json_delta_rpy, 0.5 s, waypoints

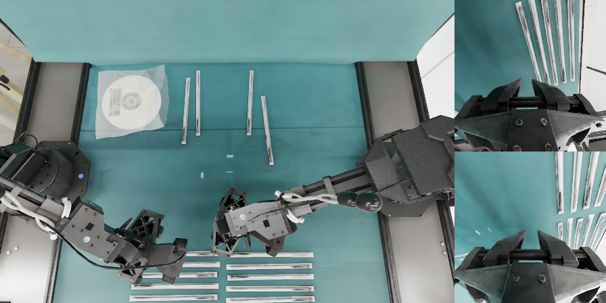R -116 -7 47, 4 11 -99, -96 27 -1, 26. L -166 170 49, 0 -12 -99, -96 29 -3, 25. Camera -156 -16 796, 29 1 -96, 1 -100 -1

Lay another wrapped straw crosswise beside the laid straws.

{"right": {"position": {"x": 183.2, "y": -73.2, "z": 9.5}, "rotation": {"roll": -6.8, "pitch": 2.6, "yaw": -29.3}, "grip": 0.43}, "left": {"position": {"x": 71.2, "y": -110.8, "z": 8.8}, "rotation": {"roll": 6.2, "pitch": -3.4, "yaw": -27.0}, "grip": 0.43}}
